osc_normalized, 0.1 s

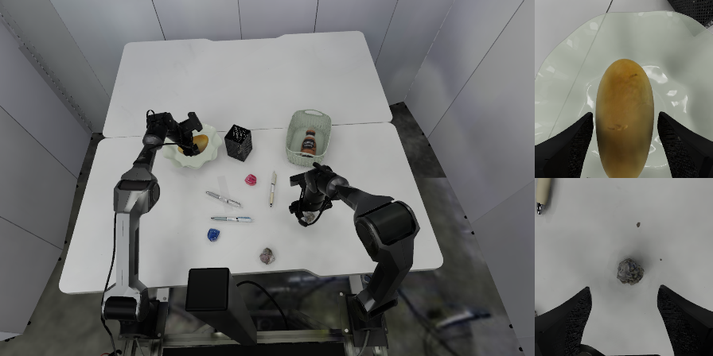R 288 -181 65, 2 1 -100, 30 -95 -1, 67. L 581 229 50, 30 -21 -93, -86 -49 -17, 66. Camera -124 -49 963, 52 0 -86, -2 -100 -1

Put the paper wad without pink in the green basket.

[0.031, -0.006, -0.031, 0.005, 0.001, 0.006, -0.37, 0.000, 0.000, 0.000, 0.000, 0.000, 0.000, -0.36]
